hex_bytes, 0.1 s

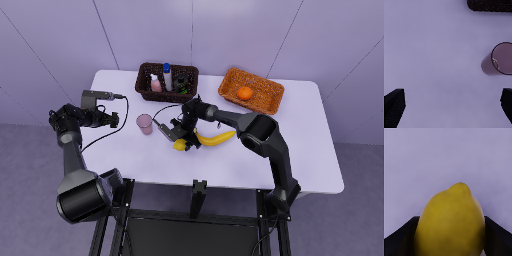R -19 881 396, -16 97 -18, -67 3 74, 58. L -314 739 430, 5 87 48, 100 0 -9, 99. Camera 953, 2 88 47, 100 -2 0

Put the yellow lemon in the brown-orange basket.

7DD7FE7F57F8808828D63800800800800800800002
